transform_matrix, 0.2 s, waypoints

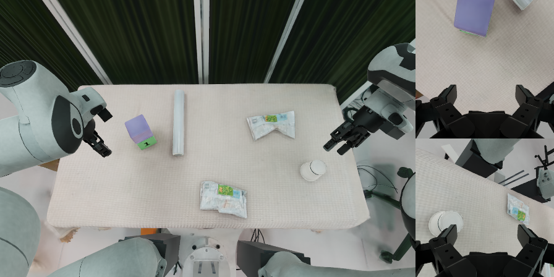R 388 -354 206, -52 45 -72, -12 80 59, 85. L 336 378 237, -1 1 -100, -66 -76 0, 85. Camera 123 34 872, 38 2 -93, 8 -100 1
right matrix: -0.845 -0.124 -0.520 0.388 -0.395 0.800 0.452 -0.354 0.360 0.587 -0.725 0.206; gripper: 0.085
left matrix: 0.755 -0.655 -0.005 0.336 -0.655 -0.755 0.005 0.378 -0.007 0.000 -1.000 0.237; gripper: 0.085

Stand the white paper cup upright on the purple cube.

right matrix: -0.780 0.154 -0.607 0.403 -0.240 0.821 0.518 -0.373 0.578 0.550 -0.603 0.190
left matrix: 0.766 -0.643 -0.005 0.311 -0.643 -0.766 -0.002 0.389 -0.002 0.005 -1.000 0.247
